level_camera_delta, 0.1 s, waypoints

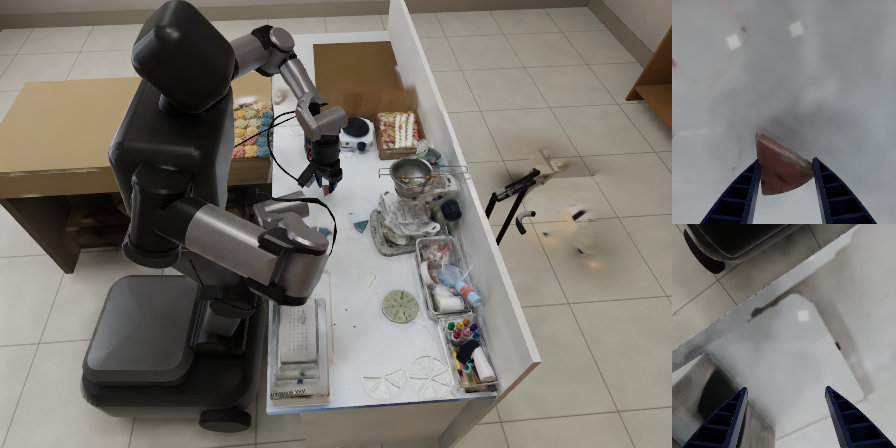R -122 1058 638, 0 100 0, 47 0 88, 60. L -31 1092 1013, -1 100 1, -78 -2 63, 39. Camera 1142, 0 79 62, 100 0 0

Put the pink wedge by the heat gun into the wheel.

R500501499500500500501 L510500430499549500489
